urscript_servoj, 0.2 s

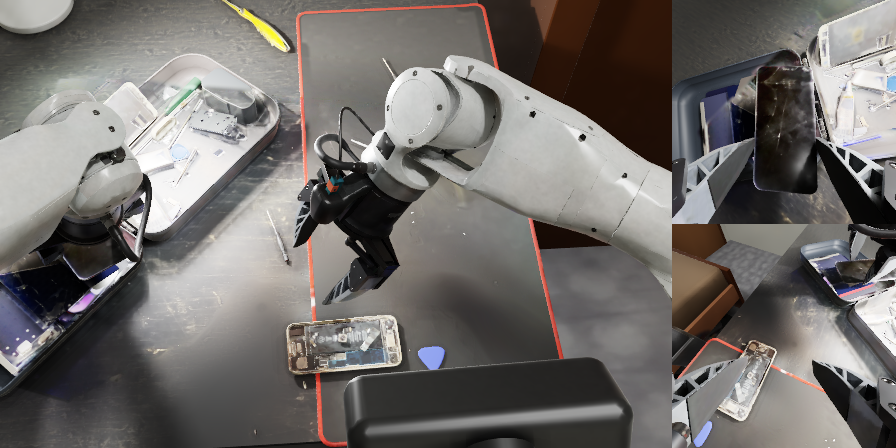R joints -25 -65 16 -81 15 23 72, 390 65 107, -23 53 -82, 91 41 0, 79. L joints -3 -31 22 -94 -153 11 69, 457 344 84, 22 26 -94, 58 -81 -8, 70. Camera -38 73 910, 52 -3 -86, -6 -100 0
servoj([-0.4327, -1.1348, 0.2838, -1.4163, 0.2548, 0.3961, 1.2514]) # right
rq_move(2) # right
servoj([-0.0448, -0.5435, 0.3785, -1.6493, -2.6627, 0.2003, 1.2093]) # left
rq_move(30) # left

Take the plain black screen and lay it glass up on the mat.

rq_move(0) # right
servoj([-0.0456, -0.5370, 0.3839, -1.6919, -2.6410, 0.2094, 1.2014]) # left
rq_move(63) # left
